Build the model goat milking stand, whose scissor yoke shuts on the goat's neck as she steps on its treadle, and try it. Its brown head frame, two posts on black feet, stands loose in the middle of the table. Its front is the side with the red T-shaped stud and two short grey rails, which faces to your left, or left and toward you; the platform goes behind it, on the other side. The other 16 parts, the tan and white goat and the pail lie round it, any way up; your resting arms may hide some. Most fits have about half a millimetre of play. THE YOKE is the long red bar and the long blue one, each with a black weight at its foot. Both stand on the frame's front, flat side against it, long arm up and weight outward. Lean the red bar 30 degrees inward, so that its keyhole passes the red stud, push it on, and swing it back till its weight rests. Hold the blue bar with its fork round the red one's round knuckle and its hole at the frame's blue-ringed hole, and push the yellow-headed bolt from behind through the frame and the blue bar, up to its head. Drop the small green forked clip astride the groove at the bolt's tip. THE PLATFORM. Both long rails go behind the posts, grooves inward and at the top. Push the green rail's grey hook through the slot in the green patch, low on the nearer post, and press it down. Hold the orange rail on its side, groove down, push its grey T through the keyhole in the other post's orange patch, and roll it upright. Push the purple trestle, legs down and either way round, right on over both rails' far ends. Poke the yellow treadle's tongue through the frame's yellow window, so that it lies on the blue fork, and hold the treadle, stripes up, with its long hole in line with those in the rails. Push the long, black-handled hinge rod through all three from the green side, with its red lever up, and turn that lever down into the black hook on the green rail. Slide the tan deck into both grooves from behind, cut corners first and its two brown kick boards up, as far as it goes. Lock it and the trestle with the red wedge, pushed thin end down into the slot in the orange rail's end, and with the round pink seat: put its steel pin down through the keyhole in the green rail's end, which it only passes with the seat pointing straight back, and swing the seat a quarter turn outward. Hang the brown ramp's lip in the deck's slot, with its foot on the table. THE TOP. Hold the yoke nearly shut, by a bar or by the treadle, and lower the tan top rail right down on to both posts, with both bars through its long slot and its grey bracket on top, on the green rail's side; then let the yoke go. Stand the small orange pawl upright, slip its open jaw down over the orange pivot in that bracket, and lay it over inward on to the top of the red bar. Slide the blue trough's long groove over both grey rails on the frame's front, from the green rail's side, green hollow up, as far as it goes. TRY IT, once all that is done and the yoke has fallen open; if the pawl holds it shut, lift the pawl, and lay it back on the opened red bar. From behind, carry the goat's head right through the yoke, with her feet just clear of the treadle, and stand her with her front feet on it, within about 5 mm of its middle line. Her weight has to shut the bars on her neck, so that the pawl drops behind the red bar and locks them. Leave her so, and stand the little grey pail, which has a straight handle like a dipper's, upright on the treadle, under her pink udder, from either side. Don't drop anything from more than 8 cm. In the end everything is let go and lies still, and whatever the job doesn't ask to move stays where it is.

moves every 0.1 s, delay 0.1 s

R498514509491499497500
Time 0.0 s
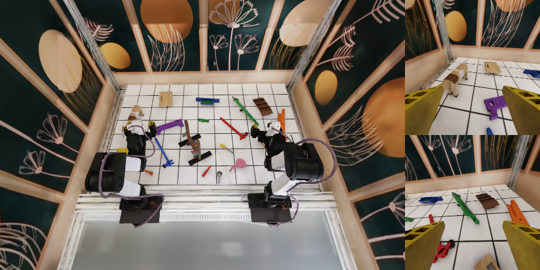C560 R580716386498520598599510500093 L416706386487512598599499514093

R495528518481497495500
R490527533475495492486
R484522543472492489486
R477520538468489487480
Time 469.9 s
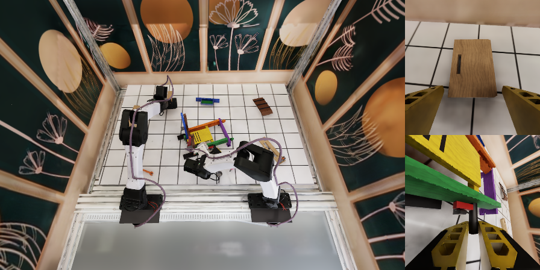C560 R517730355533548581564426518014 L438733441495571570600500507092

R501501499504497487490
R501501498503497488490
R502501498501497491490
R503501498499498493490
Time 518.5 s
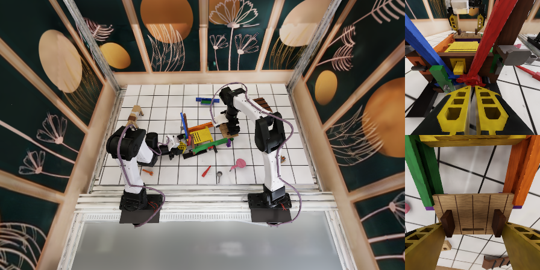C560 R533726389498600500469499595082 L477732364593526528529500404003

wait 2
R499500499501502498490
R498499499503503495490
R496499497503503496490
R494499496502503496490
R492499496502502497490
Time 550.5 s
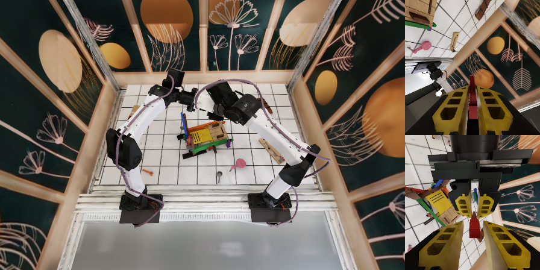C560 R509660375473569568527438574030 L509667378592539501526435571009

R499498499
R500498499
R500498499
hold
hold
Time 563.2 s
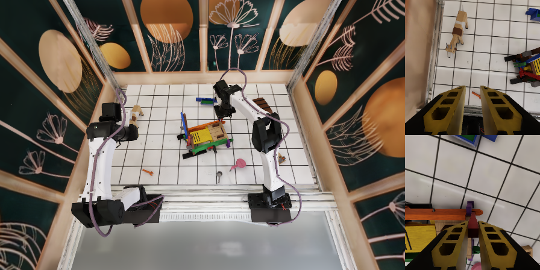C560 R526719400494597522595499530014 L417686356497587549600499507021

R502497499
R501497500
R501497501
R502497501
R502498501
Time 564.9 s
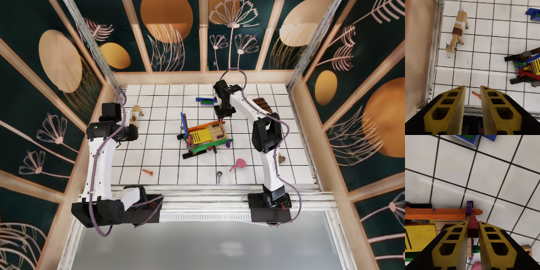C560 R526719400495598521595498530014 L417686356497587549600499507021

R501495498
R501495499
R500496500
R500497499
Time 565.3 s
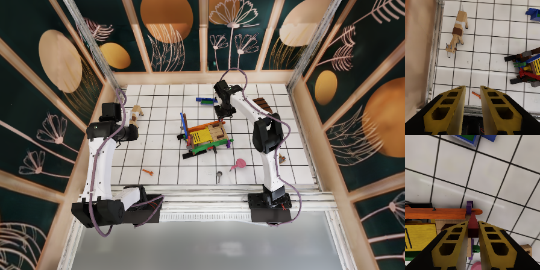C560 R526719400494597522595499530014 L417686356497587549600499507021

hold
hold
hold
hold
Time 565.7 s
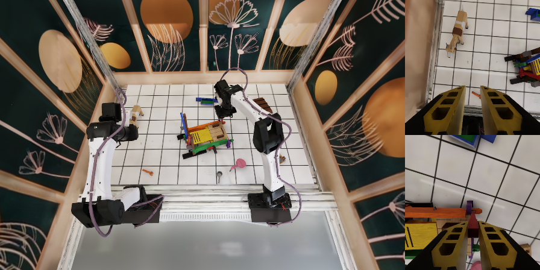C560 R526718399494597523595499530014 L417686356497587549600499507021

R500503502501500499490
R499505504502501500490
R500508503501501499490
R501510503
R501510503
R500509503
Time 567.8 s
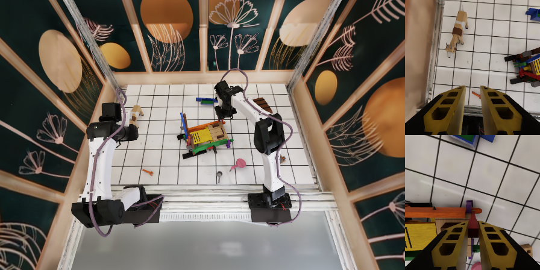C560 R527718399494597524595498530014 L417686356497587549600499507021

R498501501
R497502500
R497502500
R497502501
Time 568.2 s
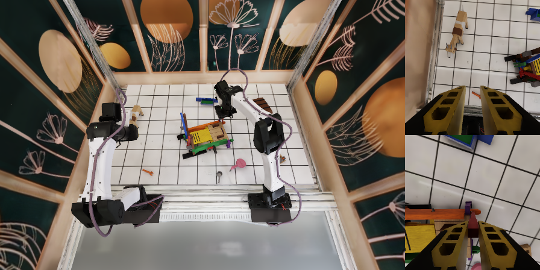C560 R527718400495597525596497529014 L417686356497587549600499507021

R498502501
R500502500
R501502497
R500502496
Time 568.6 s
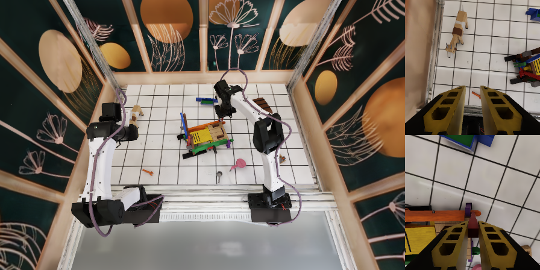C560 R527718401495597525596497529014 L417686356497587549600499507021

R499502495497500499490
R499503495496500499490
R499503495496499499490
R499503497496499499490
R499502497497499499490
R499502496497499500490
R500504496497499499490
R500505495496499499490
R500505495496499499490
R500505495496499499490
R500505496496499499490
R500505495496499499490
R500504496497499499490
R499503497
R499503497
R499503497
R499503497
R500503497
R500503497
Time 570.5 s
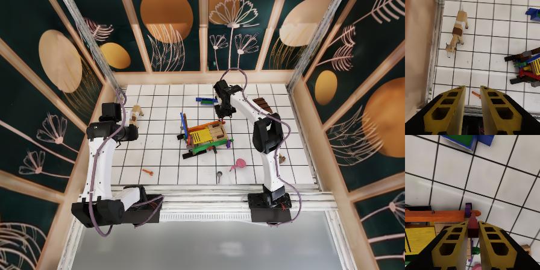C560 R527718401496597525596497529014 L417686356497587549600499507021

R500503497
R500503497
R500503497
R500503498
R501501495498500500490
R501498494497499500490
R501496493497499500490
R501493493
R499493496
R498493499500500502490
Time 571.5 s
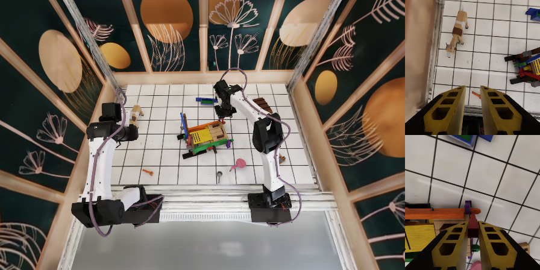C560 R527718399497598522596496529014 L417686356497587549600499507021

R497494502502500502490
R497495502502500503490
R497496502502500503490
R497497501
R497497501
R497497501
R497497501
R497497501
R497497501
R497497501
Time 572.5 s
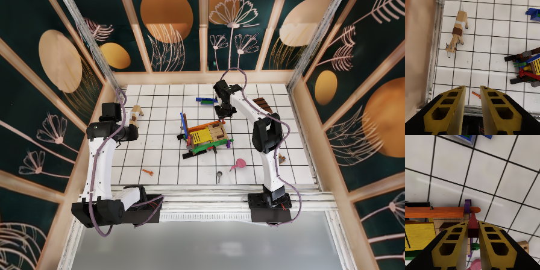C560 R527718399497598521596496529014 L417686356497587549600499507021

R497497501
R498497501
R498498500
R498498500
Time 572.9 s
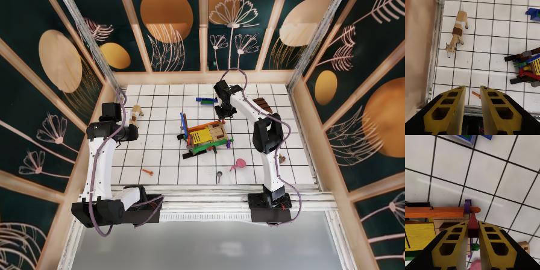C560 R527718399497598522596496529014 L417686356497587549600499507021

R498498500
R498498500
R498498500
R498498500
R498498500
R499498501
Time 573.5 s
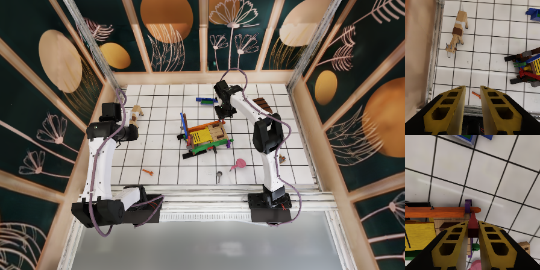C560 R527718399496597522596497529014 L417686356497587549600499507021

R499498501
R500498501
R501498501
R501498501
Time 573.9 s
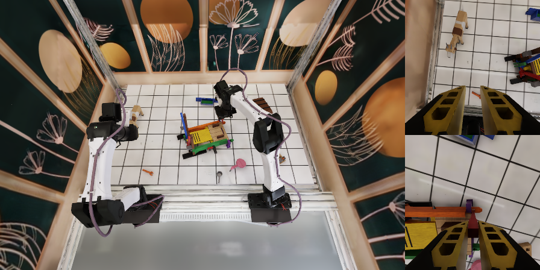C560 R527718399495598522595498530014 L417686356497587549600499507021

R501498502
R501497504
R501497504502500500490
R500497504
R500497504
R500497504
R500497504
R500497504
R500497504
R501497504
R500497504
R500497503
R500497503
R500497503
R500497503
R500497503
R500497503
R500497503
R500498503
R500498503
R500498502
R500498502
R500498502
R501498502
R501498501
R501498501
R500498501
R500498501
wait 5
R501500500
R502500501501501499490
R502500500
hold
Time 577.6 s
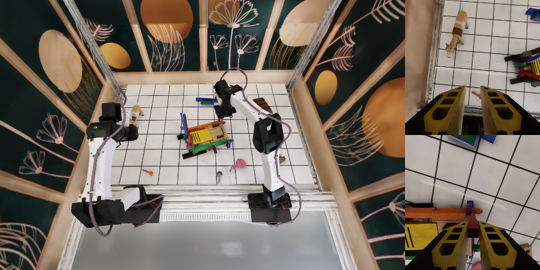C560 R526718400494597523595499530013 L417686356497587549600499507021

R502501499
R503501498
R503501498
R504502497
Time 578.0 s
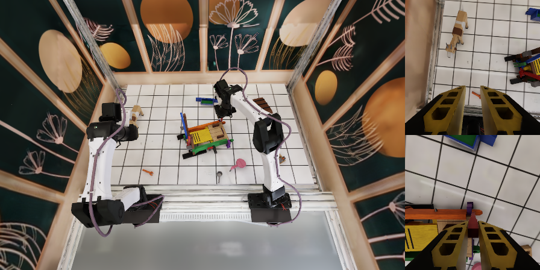C560 R526717400494597524595499530013 L417686356497587549600499507021

R503502497
R503502497
R503502497
R502502497
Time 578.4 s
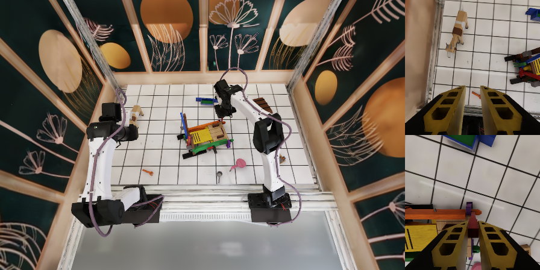C560 R526717400495597524595498530013 L417686356497587549600499507021

R501502498
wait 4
R500500499499500500490
R499500498498499501490
hold
R499500499
R498500498
R498500498
R498500498
hold
hold
hold
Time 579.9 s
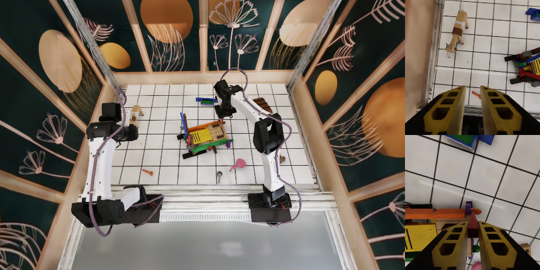C560 R527717400495597524596498529013 L417686356497587549600499507021

R499502499
R499503499
R500503499
R500503500
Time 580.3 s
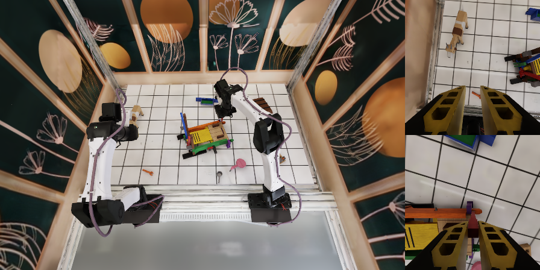C560 R526717400494597524595498530013 L417686356497587549600499507021

R500503500
R500503500
R500503500
R504505493493501497490
R507506486486500494490
R507507486483500493490
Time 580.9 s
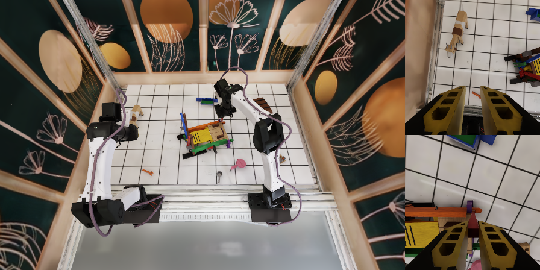C560 R526716400494597522595499530013 L417686356497587549600499507021

R508511485482501492490
R507512489484501493490
R505510495486501495490
R502510501491501497490
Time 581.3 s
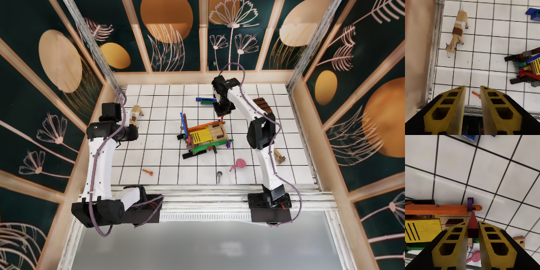C560 R526715400499599512595498531013 L417686356497587549600499507021

R501511504496501499490
R503513498496501499490
R504513496496501499490
R505513496496501498490
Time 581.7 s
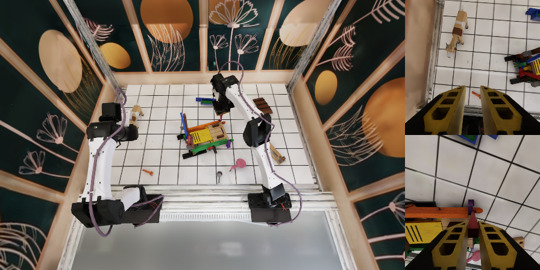C560 R525715402498599511595498530013 L417686356497587549600499507021

R505513496496501498490
R505511497497501498490
R505511497497501498490
R505511497497501498490
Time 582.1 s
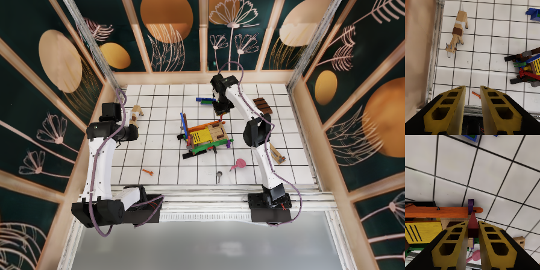C560 R525716401499600510595498530013 L417686356497587549600499507021

R504510498497501499490
R504509498
R504509498
R504508498
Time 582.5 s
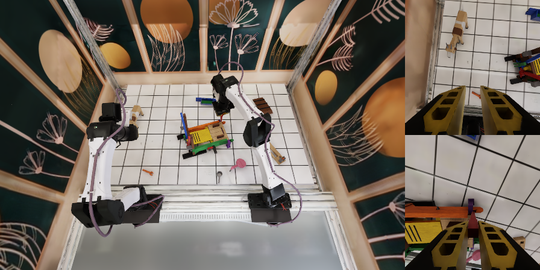C560 R525716401498600509595499530013 L417686356497587549600499507021

R504509498
R504509498
R503508498
R503509498
R503508498
R503508498
R504509498
R503506499499501498490
R502503499500501499490
R501500500501501499490
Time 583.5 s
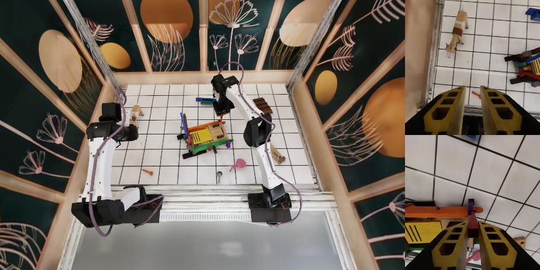C560 R525716401498600509595499530013 L417686356497587549600499507021

R500497502502501500490
R501497502503501500490
R502497502504500500490
R504497501503500500490
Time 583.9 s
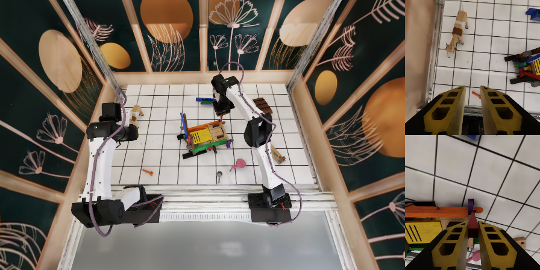C560 R525716401498599510595499530013 L417686356497587549600499507021

R505498500
R505498500
R505498499
R505499500
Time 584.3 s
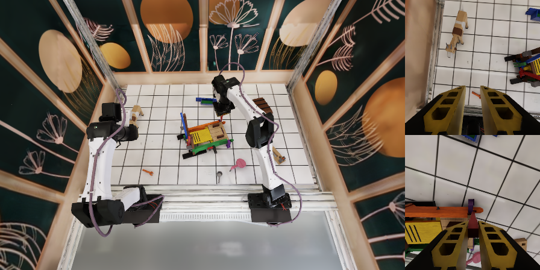C560 R525716401497599512595500530013 L417686356497587549600499507021

R504501501
R505503500
R505505500
R505505499
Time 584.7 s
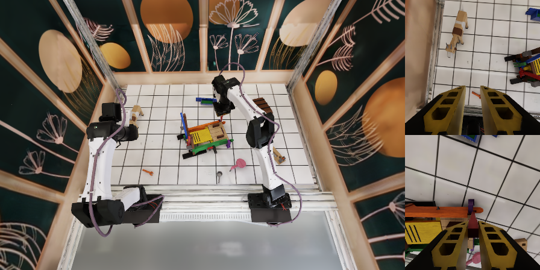C560 R525716401496599512595500530013 L417686356497587549600499507021

R505505499
R505505499
R505505499
R505505499
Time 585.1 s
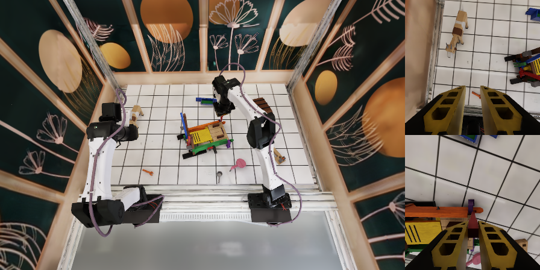C560 R525716401496599513595500530013 L417686356497587549600499507021

R505505499498501497490
R505505499498501497490
R505505499
R505505499
R505505499
R505505499
R504505499
R504505499
R504504499
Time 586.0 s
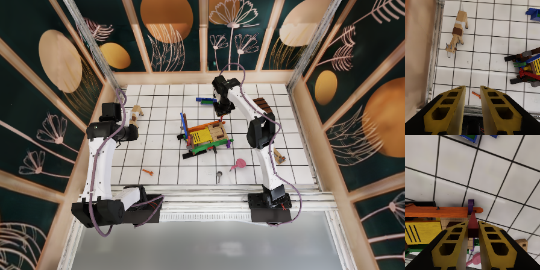C560 R525716401496599513595500530013 L417686356497587549600499507021

R504504499
R504504499
R504504498
R503504498
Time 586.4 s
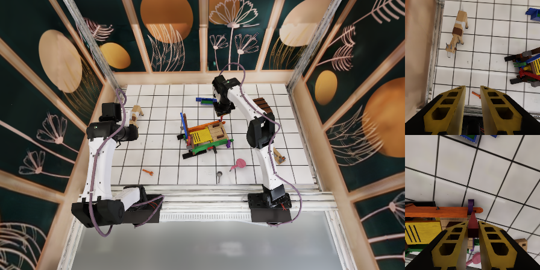C560 R525716401496599513595500530013 L417686356497587549600499507021

R503504498
R503504498
R503504498
R503498497
R503491496499501497490
R501491498500501498490
R500491500501500499490
R502491500
R503492500
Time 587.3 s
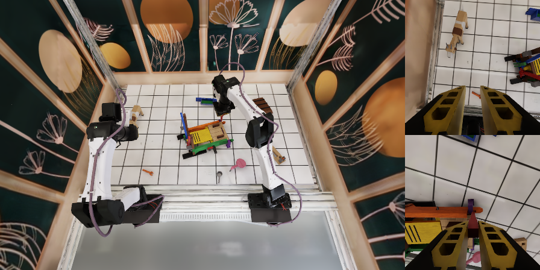C560 R525716401497599511595500530013 L417686356497587549600499507021

R505492499
R507492499
R507492499
R506492499
R505494499503500499490
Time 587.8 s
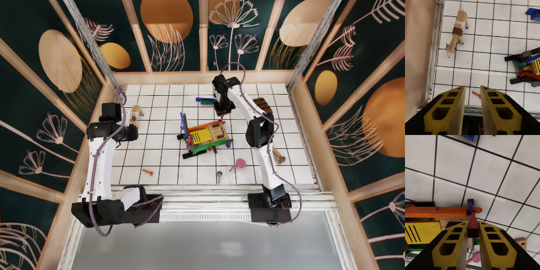C560 R526716401497599511596500529013 L417686356497587549600499507021

R504496500503500499490
R504499500503500499490
R504501500
R504503500
